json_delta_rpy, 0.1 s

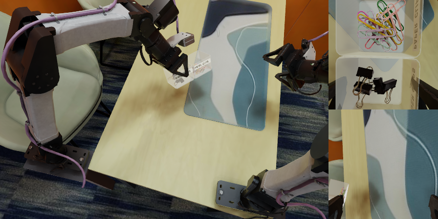R 395 -315 163, 50 56 -66, -11 -71 -69, 90. L 329 -22 146, 0 -58 -81, -60 -65 47, 69. Camera -89 -66 707, 43 9 -90, 22 -98 0

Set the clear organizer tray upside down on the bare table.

{"right": {"position": {"x": 7.0, "y": 4.5, "z": -8.7}, "rotation": {"roll": 4.7, "pitch": -0.3, "yaw": -0.2}}, "left": {"position": {"x": 5.8, "y": -12.7, "z": 1.9}, "rotation": {"roll": -4.9, "pitch": 3.1, "yaw": 3.9}, "grip": 0.69}}
